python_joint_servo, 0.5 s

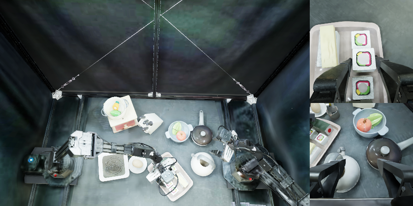R joints -57 -64 72 35 47 -46, 99 -297 137, 26 66 -70, 91 -42 -6, 59. L joints 5 32 2 -55 42 92, -72 -78 39, -52 -43 -73, -64 77 0, 36. Camera -222 1 1247, 44 0 -90, 2 -100 2
right.servo_j([-1.001, -1.117, 1.264, 0.608, 0.818, -0.811])
right.gripper.move(0.059)
left.servo_j([0.084, 0.565, 0.036, -0.956, 0.728, 1.606])
left.gripper.move(0.036)

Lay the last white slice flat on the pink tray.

left.servo_j([0.086, 0.585, 0.038, -0.975, 0.716, 1.627])
left.gripper.move(0.000)
